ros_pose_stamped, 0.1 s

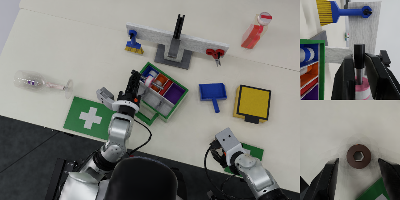R 215 -191 29, 35 37 -86, 71 -71 -2, 47. L 332 104 157, 98 2 -18, 18 1 98, 13. Camera 74 -2 940, 25 6 -97, 24 -97 0
right_pose: {position: {x: 0.2146, y: -0.1906, z: 0.0286}, orientation: {x: -0.892, y: -0.367, z: -0.242, w: 0.108}}
right_gripper: {position: 0.0466}
left_pose: {position: {x: 0.3319, y: 0.1042, z: 0.1569}, orientation: {x: 0.536, y: 0.550, z: 0.458, w: 0.447}}
left_gripper: {position: 0.0127}

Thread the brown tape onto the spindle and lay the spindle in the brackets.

right_pose: {position: {x: 0.2177, y: -0.1898, z: 0.0200}, orientation: {x: -0.892, y: -0.370, z: -0.239, w: 0.104}}
right_gripper: {position: 0.0482}
left_pose: {position: {x: 0.3321, y: 0.1044, z: 0.1572}, orientation: {x: 0.536, y: 0.550, z: 0.459, w: 0.447}}
left_gripper: {position: 0.0000}
